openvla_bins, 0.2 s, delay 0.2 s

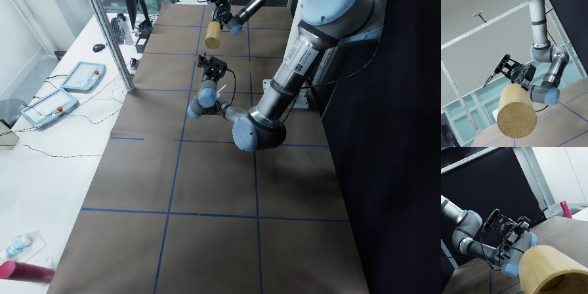R 1 -682 1296, -14 90 -41, -87 8 48, 7. L -40 -461 1173, 6 -82 57, 89 30 35, 88. Camera 1010, 1 -57 -82

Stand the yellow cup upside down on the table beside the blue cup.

128 132 125 128 128 128 0 128 128 128 128 128 128 255
